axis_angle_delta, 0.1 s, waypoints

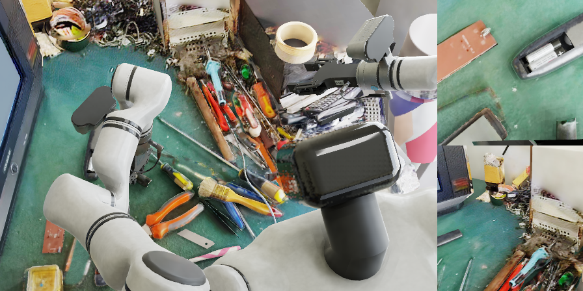R 431 -173 183, 67 48 -56, 58 -81 0, 61. L 419 202 29, 13 11 -98, 65 -76 0, 22. Camera -159 221 956, 53 -19 -83, -34 -94 0

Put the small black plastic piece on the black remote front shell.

right position: 0.0 0.0 0.1; rotation: 0.37 -0.09 0.93 0.2; gripper: 6.2
left position: -1.5 1.6 1.0; rotation: 0.05 0.00 -1.00 8.0; gripper: 1.1
